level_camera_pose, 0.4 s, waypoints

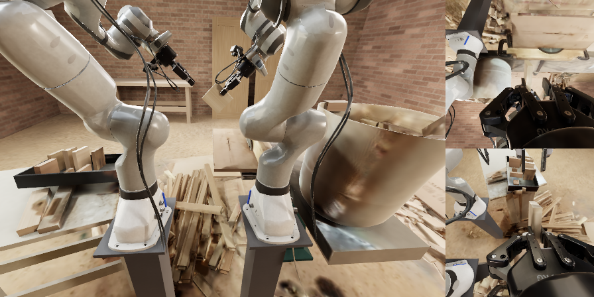R 7 162 897, -68 73 -7, -8 2 100, 17. L -133 122 888, 70 71 5, -8 1 100, 39. Camera 533, 1 45 89, 100 -3 0
R502541474432573493492502600017 L467531472570571505492501600039

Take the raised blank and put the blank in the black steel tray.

R494543475430571494492500600000 L470533472571571505493500600039
